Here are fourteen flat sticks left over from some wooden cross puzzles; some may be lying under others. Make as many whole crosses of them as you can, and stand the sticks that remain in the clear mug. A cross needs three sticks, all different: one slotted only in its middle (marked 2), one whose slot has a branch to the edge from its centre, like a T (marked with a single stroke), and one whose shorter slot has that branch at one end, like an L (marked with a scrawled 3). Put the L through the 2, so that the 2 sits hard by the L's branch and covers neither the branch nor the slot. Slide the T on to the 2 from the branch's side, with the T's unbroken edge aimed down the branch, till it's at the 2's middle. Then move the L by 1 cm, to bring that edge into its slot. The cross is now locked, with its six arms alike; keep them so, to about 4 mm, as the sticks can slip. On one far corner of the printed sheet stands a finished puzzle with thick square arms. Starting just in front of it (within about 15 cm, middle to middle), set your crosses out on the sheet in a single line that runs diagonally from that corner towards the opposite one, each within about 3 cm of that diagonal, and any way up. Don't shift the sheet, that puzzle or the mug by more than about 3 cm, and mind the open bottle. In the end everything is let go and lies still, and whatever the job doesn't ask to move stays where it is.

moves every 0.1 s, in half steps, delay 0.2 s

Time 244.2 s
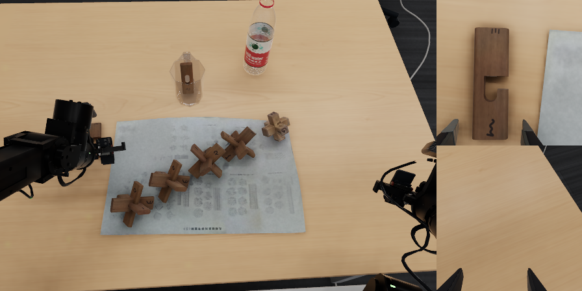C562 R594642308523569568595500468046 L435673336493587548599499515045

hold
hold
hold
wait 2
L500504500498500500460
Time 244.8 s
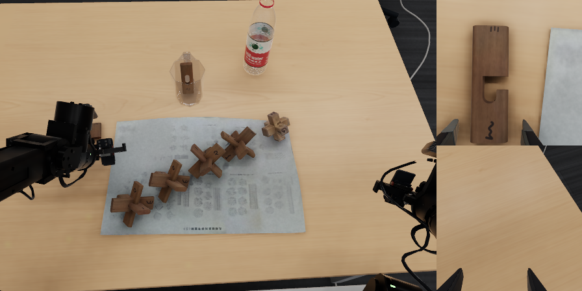C562 R594642308523569568595500468046 L435674336493587548599499515045

L500506500498500500460
L500502500500500500468
L500502500500500500472
L500502500500500500473
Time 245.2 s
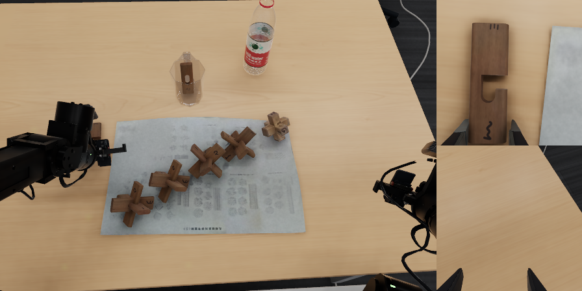C562 R594642308523569568595500468046 L435674336493587548599499515028

L500502500500500500473
L500492500
L500482500
L504462506500506504490
L507442515501512508490
L514426531503532520490
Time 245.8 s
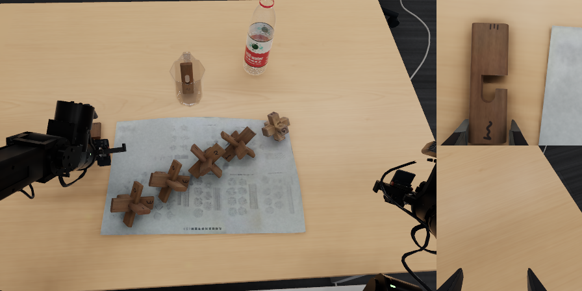C562 R594642308523569568595500468046 L435672336493588547599500514028

L519420541504550532490
L530420560507570549490
L537426571506584561490
L545428573505592569490
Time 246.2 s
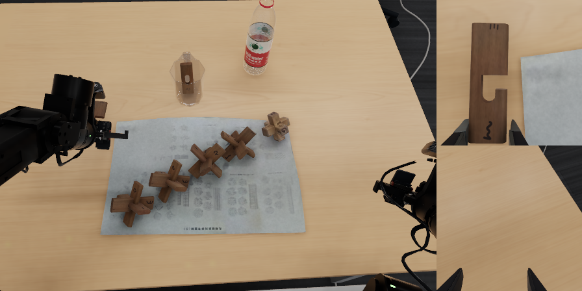C562 R594642308523569568595500468046 L439657345494585553598516487028

L547426571507592573490
L551426568507590575490
L554426564507590577490
L556432558507588579490
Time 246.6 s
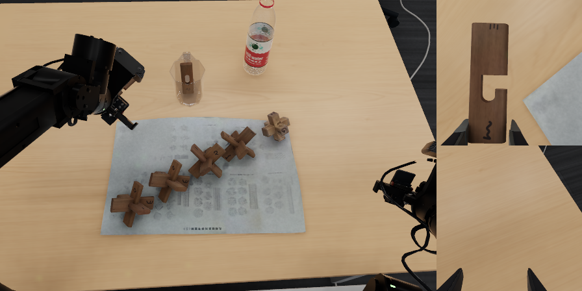C562 R594642308523569568595500468046 L449644359493579561561552440028

L558438554506586581490
L563448550504584582490
L563454546502582584490
L565462541502580586490
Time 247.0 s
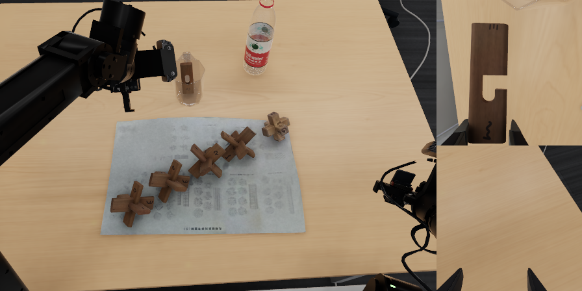C562 R594642308523569568595500468046 L459634370493573568501568427028

L566468537502580586490
L568472531502578588490
L568472529502576588490
L563476520500568582490
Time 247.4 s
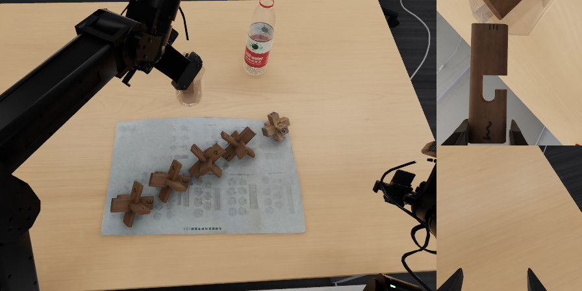C562 R594642308523569568595500468046 L472628379493568573434552445028

L555480514501560572490
L536484506502542554490
L524486506501530538490
L508488503502514522490
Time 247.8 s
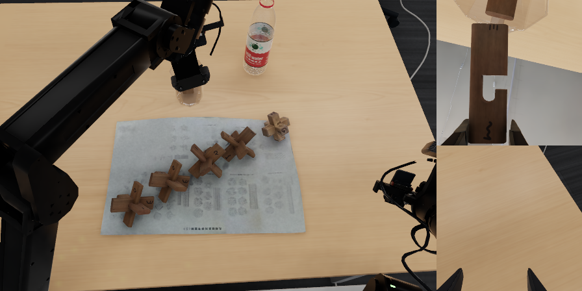C562 R594642308523569568595500468046 L486625383494565576402509485028

L500492500501506510490
L498494498
L500492498
L500492498
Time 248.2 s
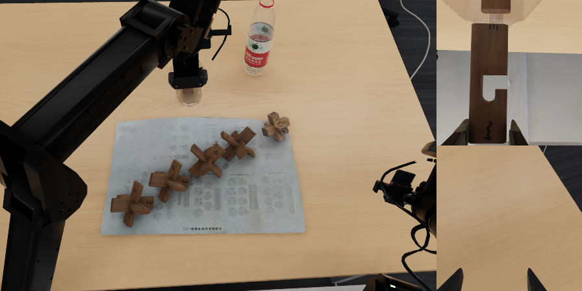C562 R594642308523569568595500468046 L487624384494564577400501491028

L500492498
L500492498
L498492498
L498492500
L498494500
L500494500
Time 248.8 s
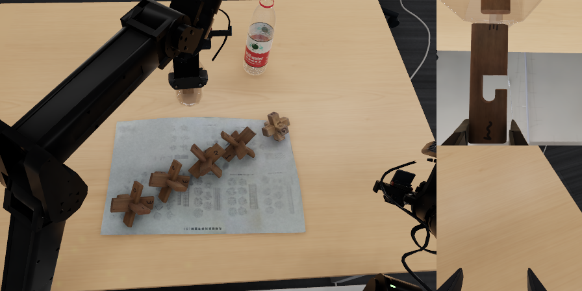C562 R594642308523569568595500468046 L487624384494564577400500491028

L500496500
hold
hold
hold
L500510500
